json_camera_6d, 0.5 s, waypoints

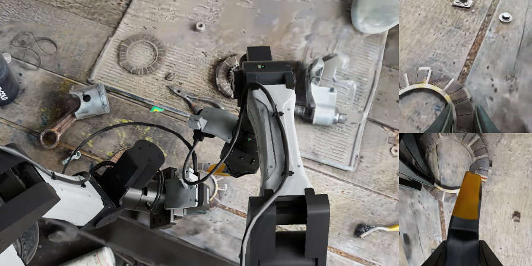R 67 59 1015, -17 55 82, 37 -73 57, 25. L 0 134 1060, 79 21 57, 1 93 -36, 19. Camera 1051, 0 -37 -93
{"right": {"position": [0.067, 0.059, 1.015], "rotation": [-0.912, -0.402, 0.080, 0.373, -0.734, 0.568], "gripper": 0.025}, "left": {"position": [0.000, 0.134, 1.060], "rotation": [0.612, -0.287, -0.737, 0.007, 0.934, -0.357], "gripper": 0.019}}

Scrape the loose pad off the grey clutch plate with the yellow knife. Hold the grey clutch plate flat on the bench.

{"right": {"position": [0.067, 0.064, 1.019], "rotation": [-0.909, -0.408, 0.086, 0.379, -0.724, 0.576], "gripper": 0.008}, "left": {"position": [0.000, 0.134, 1.060], "rotation": [0.618, -0.290, -0.731, 0.008, 0.932, -0.363], "gripper": 0.005}}
